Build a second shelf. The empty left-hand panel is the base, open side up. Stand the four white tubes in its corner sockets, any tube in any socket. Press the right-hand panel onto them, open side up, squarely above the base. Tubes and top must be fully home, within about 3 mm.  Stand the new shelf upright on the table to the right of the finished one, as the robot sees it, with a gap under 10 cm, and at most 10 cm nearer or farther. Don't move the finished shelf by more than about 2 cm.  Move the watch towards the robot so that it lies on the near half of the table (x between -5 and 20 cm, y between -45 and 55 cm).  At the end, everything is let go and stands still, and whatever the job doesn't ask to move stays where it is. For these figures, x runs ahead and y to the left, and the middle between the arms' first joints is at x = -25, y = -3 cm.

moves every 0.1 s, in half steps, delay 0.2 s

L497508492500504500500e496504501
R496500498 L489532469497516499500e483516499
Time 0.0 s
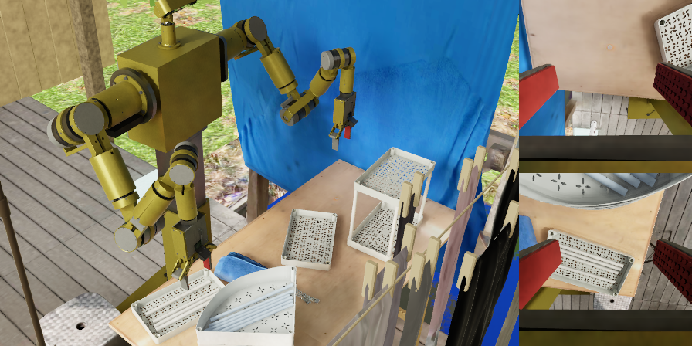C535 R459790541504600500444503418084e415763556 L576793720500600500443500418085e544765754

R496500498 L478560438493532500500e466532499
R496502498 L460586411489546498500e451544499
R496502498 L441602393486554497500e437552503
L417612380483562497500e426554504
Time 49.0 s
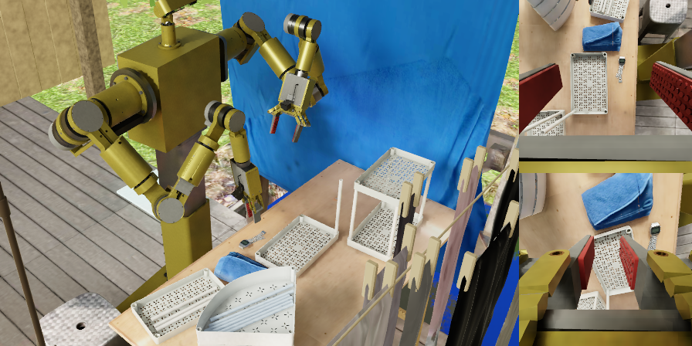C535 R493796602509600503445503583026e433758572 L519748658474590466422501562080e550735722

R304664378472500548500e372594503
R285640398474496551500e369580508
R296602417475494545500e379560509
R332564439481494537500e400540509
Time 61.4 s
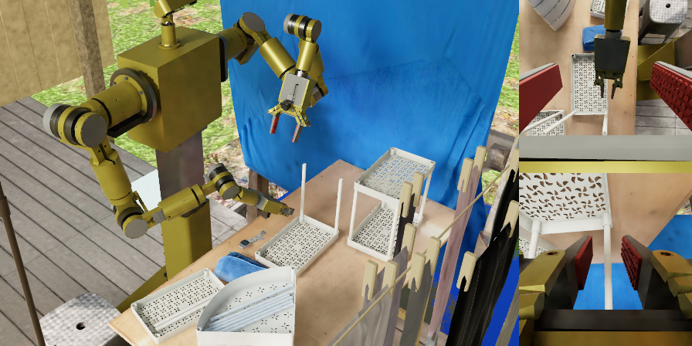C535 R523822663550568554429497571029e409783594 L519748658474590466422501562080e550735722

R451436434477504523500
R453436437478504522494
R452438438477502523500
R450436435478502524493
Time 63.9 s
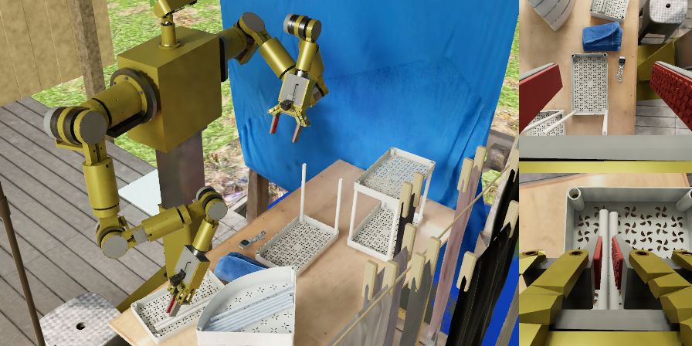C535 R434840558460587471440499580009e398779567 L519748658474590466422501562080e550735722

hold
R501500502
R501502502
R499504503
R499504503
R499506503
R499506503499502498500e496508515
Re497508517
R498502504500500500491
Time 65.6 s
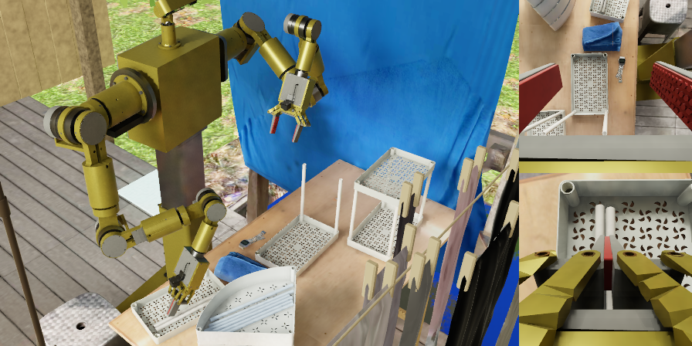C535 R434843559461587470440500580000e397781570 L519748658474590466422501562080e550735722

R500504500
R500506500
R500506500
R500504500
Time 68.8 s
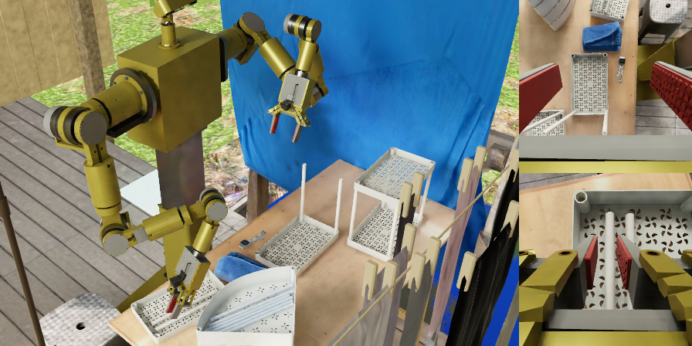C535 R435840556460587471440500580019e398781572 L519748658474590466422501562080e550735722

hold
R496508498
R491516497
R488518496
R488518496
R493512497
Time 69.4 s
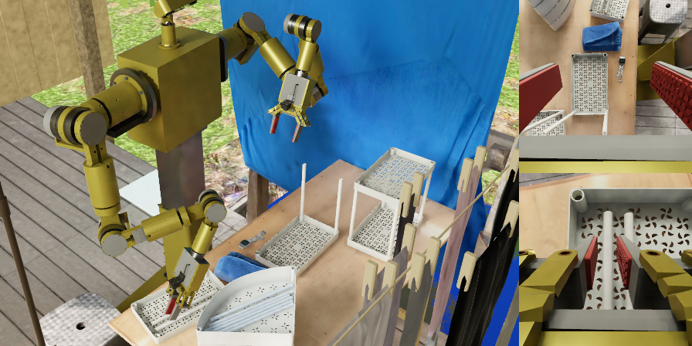C535 R434842556460587471440500580019e397781572 L519748658474590466422501562080e550735722

R497508499
R500506500
R500506500
R500506500
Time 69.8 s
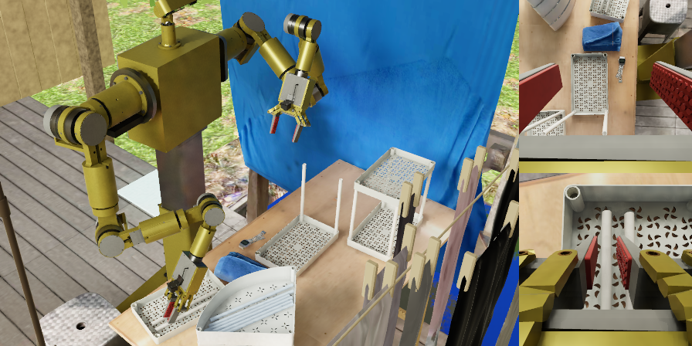C535 R433844556460587471440499580019e395782572 L519748658474590466422501562080e550735722

R500506500
R500506500
R500506500
R500510500
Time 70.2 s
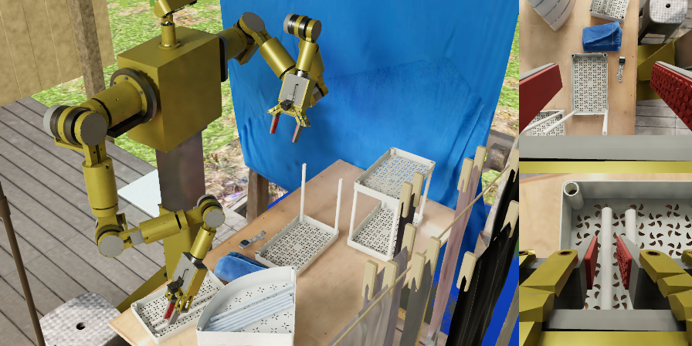C535 R433846556460587471440499580019e395782572 L519748658474590466422501562080e550735722

R500512500
R498506501
hold
R500500500500500500481
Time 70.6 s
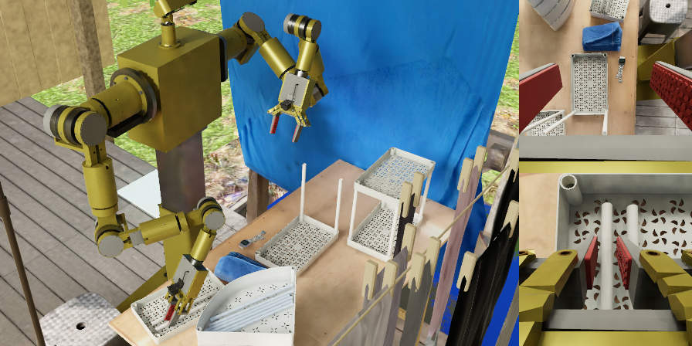C535 R433848556460587471440499580019e394782572 L519748658474590466422501562080e550735722

R500500500500500500481
R500500500500500500490
R500500500500500500490
R500500500500500500490
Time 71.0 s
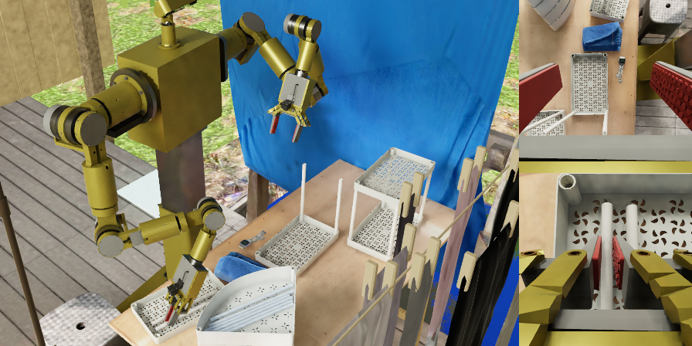C535 R433848556460587471440499580011e396782572 L519748658474590466422501562080e550735722

R509460506502500496490
R518418509504500495490
R550424524508502487490
R574440539511502481490
R578442542512502478490
R581442542512502478490
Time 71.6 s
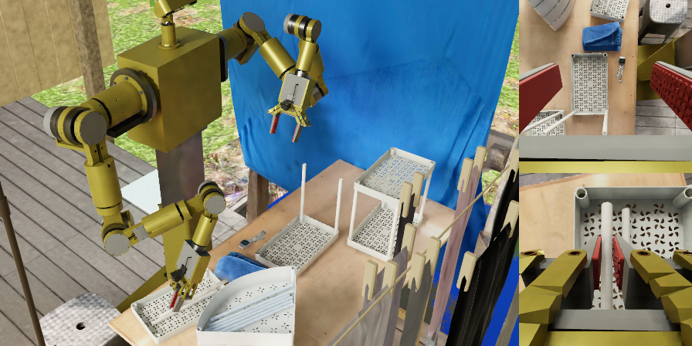C535 R442832561467591476441500580011e402780573 L519748658474590466422501562080e550735722

R578442542513502479490
R578442542513502479490
R578442542513502479490
R578440542513502479490e550472503
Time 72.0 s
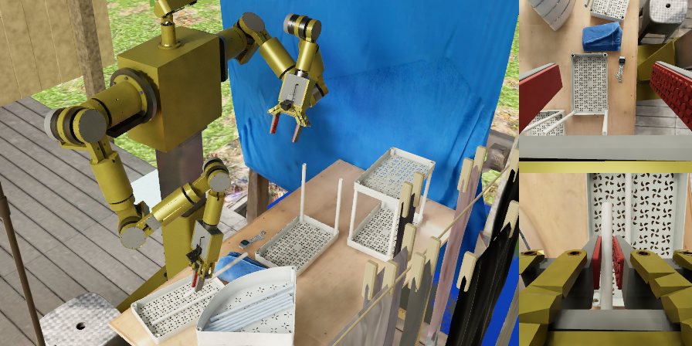C535 R458820570482597485442502582011e413776577 L519748658474590466422501562080e550735722

R578440542513502479490e547468498
R578440537512502478490
R577442540512502478490
R577442543513502479490
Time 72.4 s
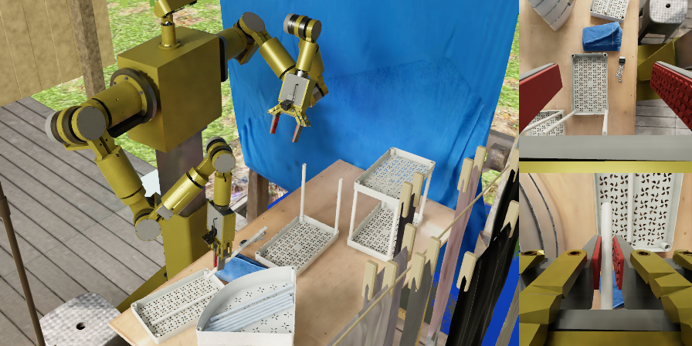C535 R475807578497600495444503583011e423771579 L519748658474590466422501562080e550735722

R544464523507500488490e524476489
R509490503e503490479
hold
hold
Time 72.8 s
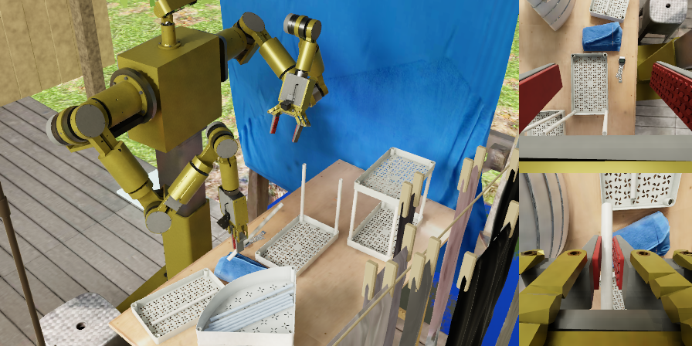C535 R485800584506600501445503584011e429767580 L519748658474590466422501562080e550735722

hold
hold
R502504503e500500500
R512512514506498498490e494506502
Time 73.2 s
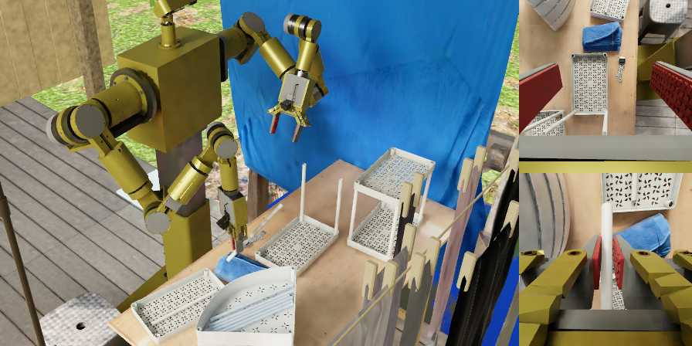C535 R485799584506600500445503584011e429767579 L519748658474590466422501562080e550735722

R521524527513496494490e486512504
R528534539515494490490e478520507
R537542548520492487490e472526509
R541546554523492484490e466528511
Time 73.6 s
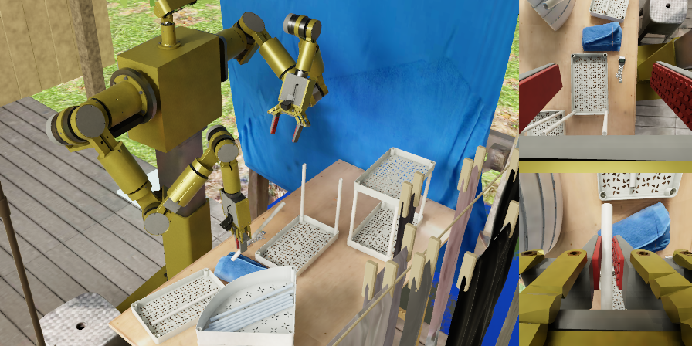C535 R490804590511599508442500582011e426769580 L519748658474590466422501562080e550735722

R544548559525492483490e461530514
R551546562527494479490e455532516
R552542559528496477490e449534517
R551540555528500474490e446534519
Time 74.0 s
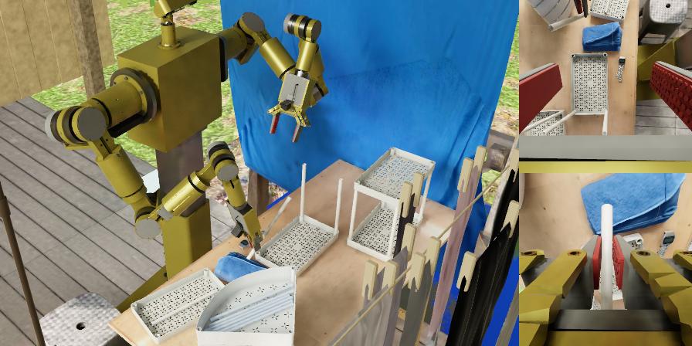C535 R503814605527591531436493577011e417776584 L519748658474590466422501562080e550735722

R551536548527504472490e441534520
R550530536523506473490e442530522
R545528525520508472490e443526523
R541524511518512473490e441524523
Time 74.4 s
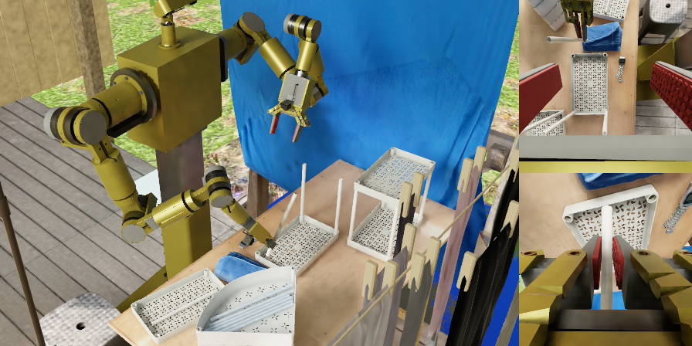C535 R514820614544578545436492576011e407782587 L519748658474590466422501562080e550735722

R537522497515516476490e442520522
R528522488512516478490e444518520
R523518480509518477490e448514520
R514518474507516481490e453512519
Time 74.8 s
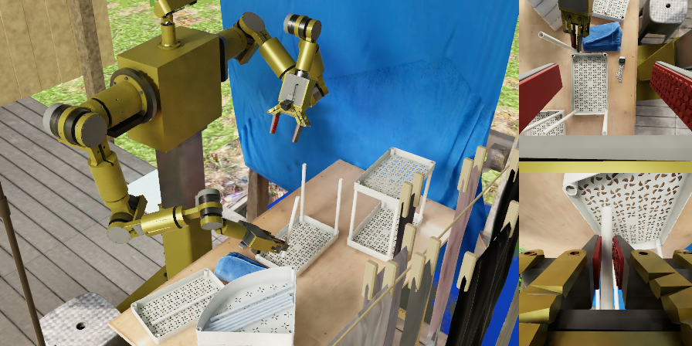C535 R524824613566559546445497583011e394787593 L519748658474590466422501562080e550735722

R508520473506514487490e462508516
R506514472502514489490e469506511
R501512480500510493490e475504509
R499508488501506497490e489502505
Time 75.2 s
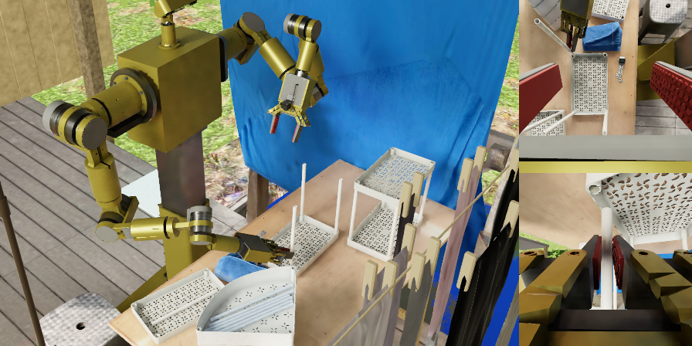C535 R526827608576551541453499588011e387789595 L519748658474590466422501562080e550735722

R499502496e496500501
hold
hold
hold
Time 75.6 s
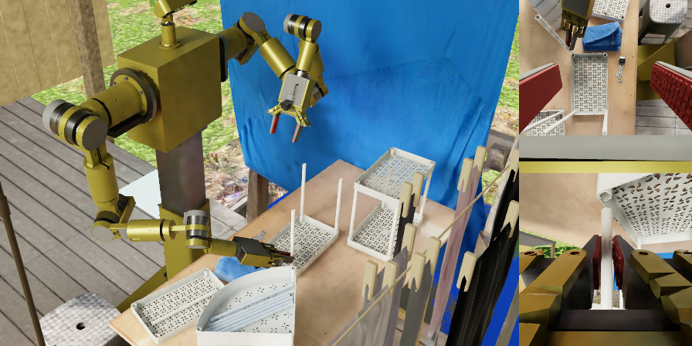C535 R526828606578549539455500589011e385789596 L519748658474590466422501562080e550735722

hold
R503506501
R506512501
R504514502
R504510502e499498481
R503508501e497498478
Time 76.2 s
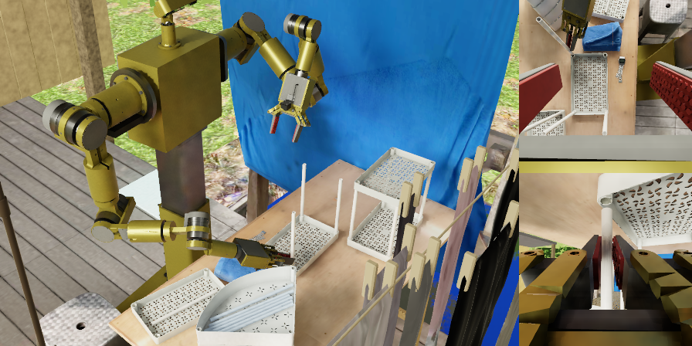C535 R526830606578550539456500590011e385789595 L519748658474590466422501562080e550735722

R500512500
R500510500
R500508500
R501506502
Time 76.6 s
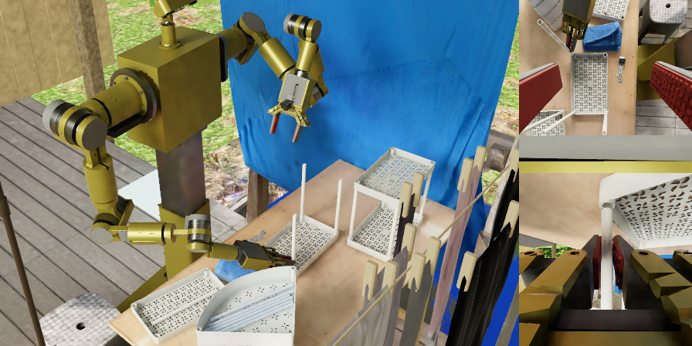C535 R527832606578550538456500590011e384789593 L519748658474590466422501562080e550735722

R501506502
R500506500
R499504498e498498487
R499504498e497498485
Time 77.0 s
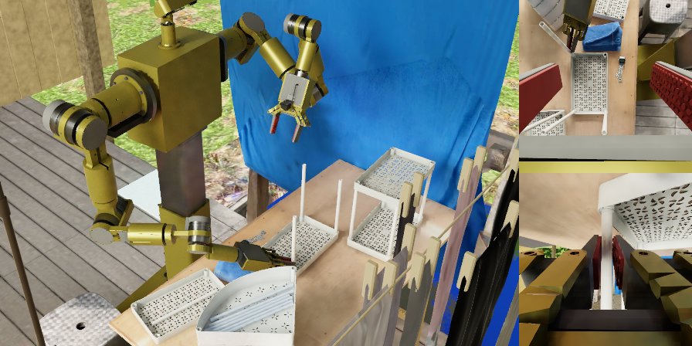C535 R527834606578550538456500590011e384789593 L519748658474590466422501562080e550735722

R500506500
R500504500
R500504500
R499504498
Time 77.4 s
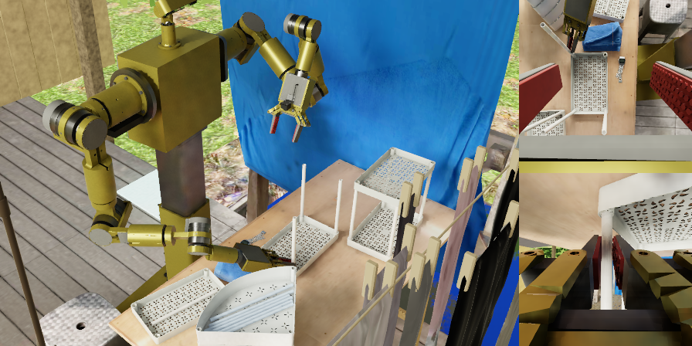C535 R527834606578550538456500590011e384789592 L519748658474590466422501562080e550735722

R497504499
R500504500
R500504500
R499504498
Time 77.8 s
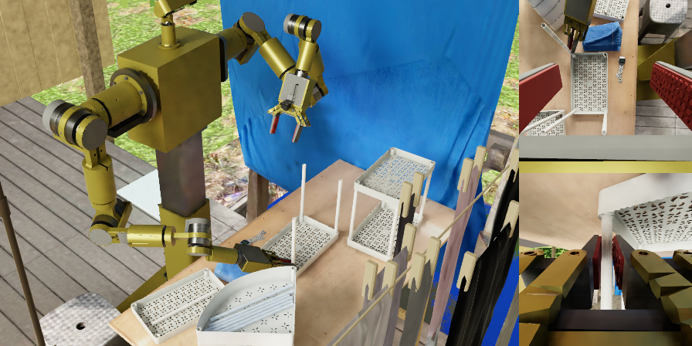C535 R527835606578549538456500590011e384789591 L519748658474590466422501562080e550735722

R497506499
R498504501
hold
hold
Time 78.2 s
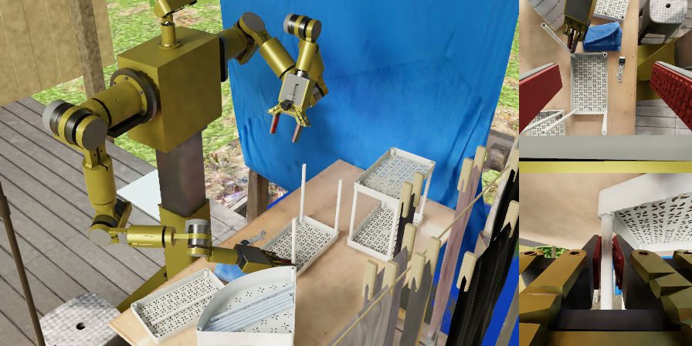C535 R527835606578549538456500590011e384789591 L519748658474590466422501562080e550735722

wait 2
R500498500500498500514
R503496501500498500512
R471474486496500505520
R440452471495500511513
R443458473488498518507
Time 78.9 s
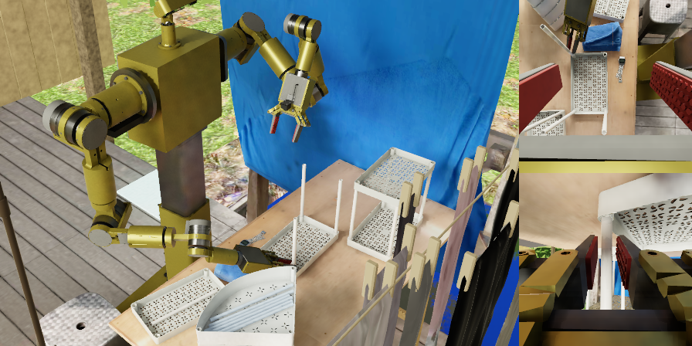C535 R522832604576552539455500589026e383788590 L519748658474590466422501562080e550735722

R457468478482496527500
R462466482482496527500
R463468481482496527500
R462468482483496528500
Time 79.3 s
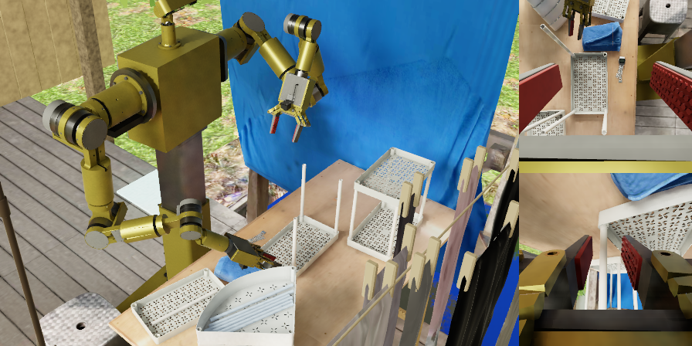C535 R511826599562571532453501588029e386787585 L519748658474590466422501562080e550735722

R465464480482496527500
R465466480480496528500
R466466482482496527500
R463466481482496527496
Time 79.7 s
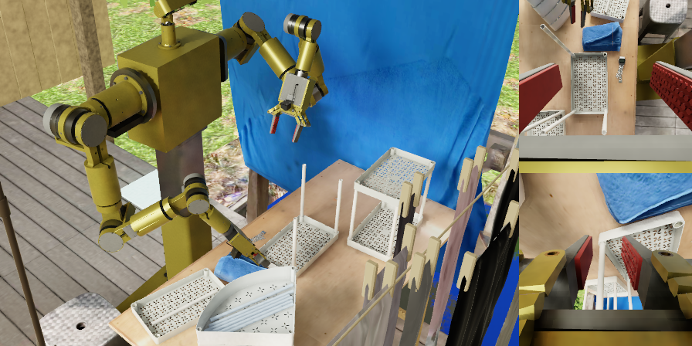C535 R503821595546586524451502587029e397783580 L519748658474590466422501562080e550735722

R462464479482496527500
R465466483482496527495
R466466482482496527500
R483478489490498514500
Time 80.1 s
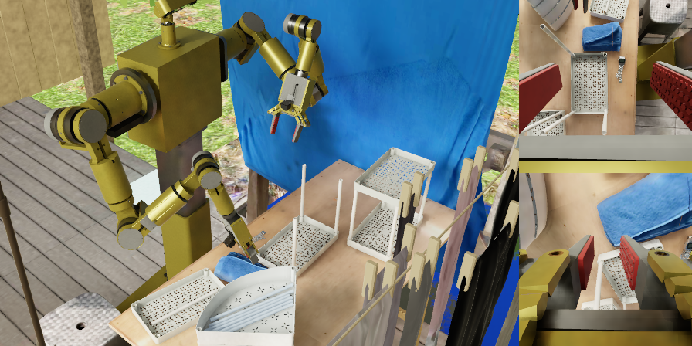C535 R493814591525596512448503585025e411777576 L519748658474590466422501562080e550735722

R502492499
hold
hold
R431558464487500523500e476512497
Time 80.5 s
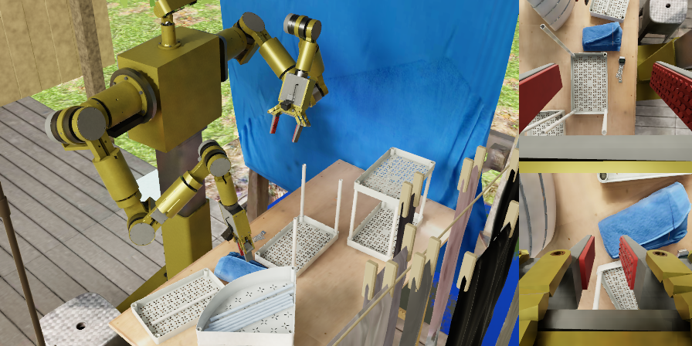C535 R488814588516599506447503585025e413775575 L519748658474590466422501562080e550735722

R266656387456496570500e415540487
R315614414466496554500e430532492
R280582411464492562500e418530492
R250568399458490571500e408528492
R370530457481496537500e450514497
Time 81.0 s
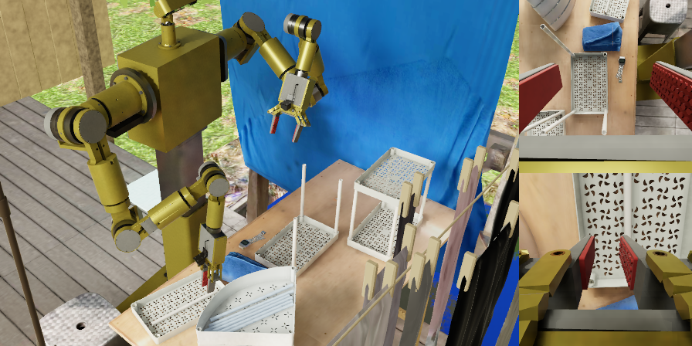C535 R447836569475595480443502582025e404779573 L519748658474590466422501562080e550735722

R477504494497498507500
hold
hold
hold
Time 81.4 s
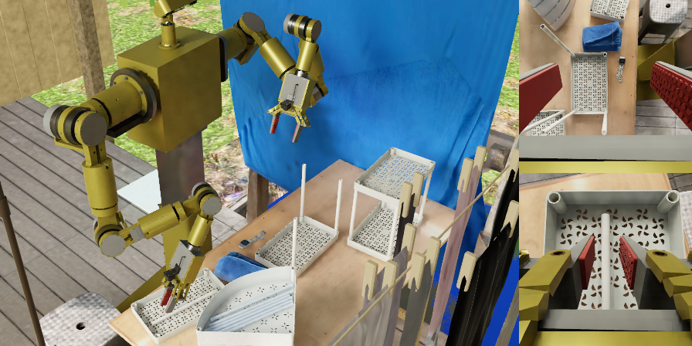C535 R430840563460587471441500580025e395782572 L519748658474590466422501562080e550735722

hold
R498510497
R496518493
R493518493
R493518493
R495516496
R497514499
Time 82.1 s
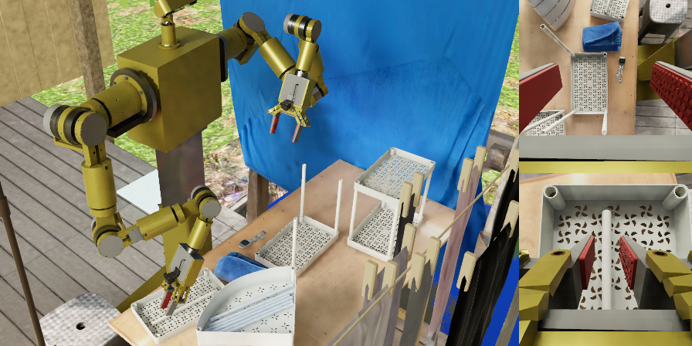C535 R430843562460587471440500580025e394782572 L519748658474590466422501562080e550735722

R500514500
R500512500e494506513
R498512501e494506516
R498514501
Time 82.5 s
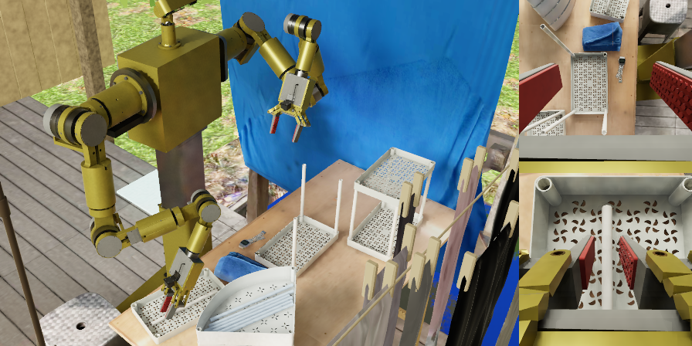C535 R429846561460587470440500580025e392783572 L519748658474590466422501562080e550735722

R500508500
hold
hold
hold
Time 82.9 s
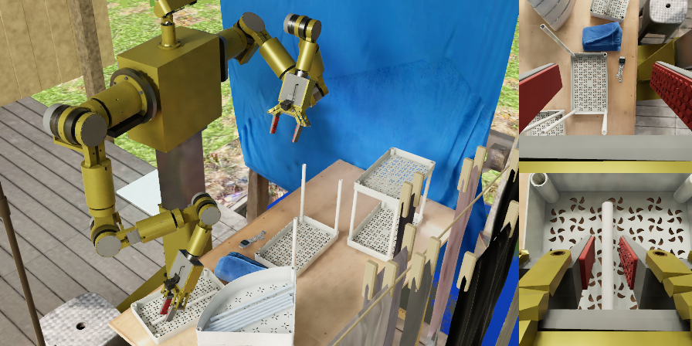C535 R429848561460587470440500580025e392783574 L519748658474590466422501562080e550735722

hold
R500500500500500500475
R500500500500500500475
R500498500500500500486
R500500500500502500490
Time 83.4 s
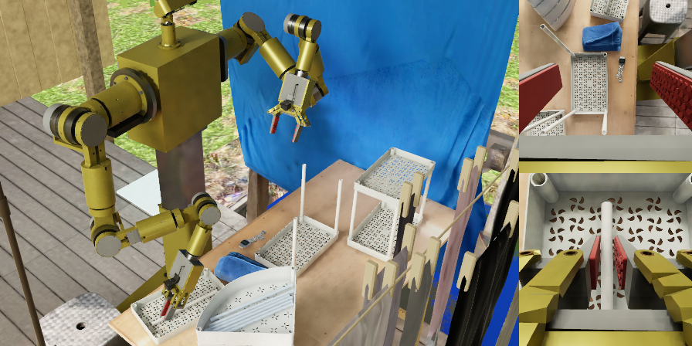C535 R429848561460587470440500580010e392783574 L519748658474590466422501562080e550735722

R500498500500500500490
R500498500500500500490
R509458503502500496490
R520418508504500495490
R553424518509500489490
R578440527514500481490
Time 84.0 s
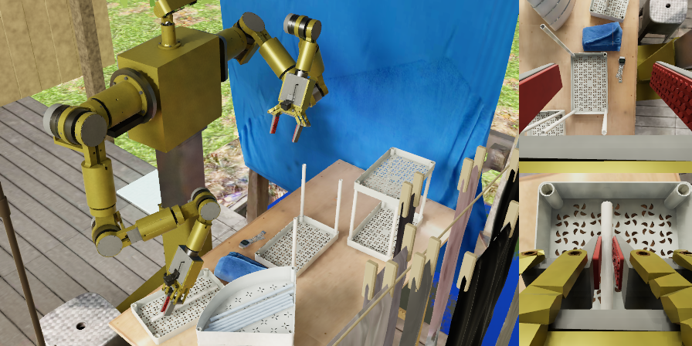C535 R431839562461588472440499580010e395782574 L519748658474590466422501562080e550735722

R584442528516500480490
R584442528516498480490
R585440527514498481490
R582440529514500481490
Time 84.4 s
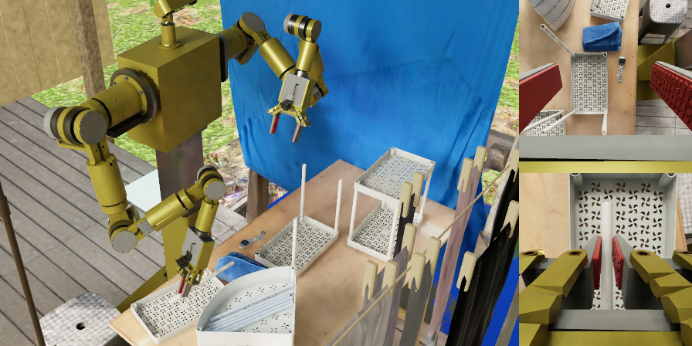C535 R448826568474595482439499580010e407779576 L519748658474590466422501562080e550735722

R585440530514500481490
R584442528514498481490
R584440528516500480490
R582440529516500480490e548460485
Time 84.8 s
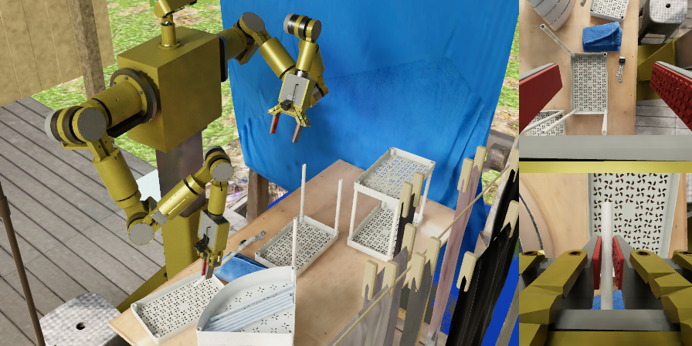C535 R468811575489599494439498579010e420772577 L519748658474590466422501562080e550735722

R582440529514498481490e542456477
R579440524512498482490
R546466515508500490490
R511492502
